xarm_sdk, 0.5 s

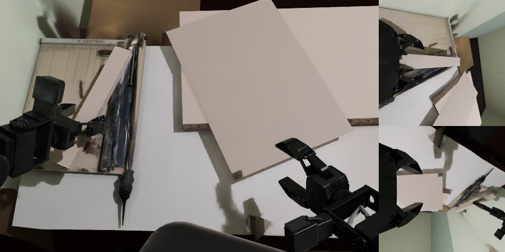R 331 -151 156, 60 45 -66, 64 24 74, 65. L 444 302 98, 61 -20 -76, -32 -95 -1, 45. Camera 145 35 838, 35 2 -94, 5 -100 0
right.set_servo_cartesian([330.8, -151.4, 156.1, 132.0, -8.4, 119.7])
right.set_gripper_position(674)
left.set_servo_cartesian([443.8, 302.0, 98.5, -179.5, -40.1, -19.0])
left.set_gripper_position(467)

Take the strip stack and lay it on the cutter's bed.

right.set_servo_cartesian([318.9, -163.5, 119.0, 121.3, -3.6, 119.9])
right.set_gripper_position(677)
left.set_servo_cartesian([468.0, 374.7, 75.9, -179.8, -39.7, -6.0])
left.set_gripper_position(313)
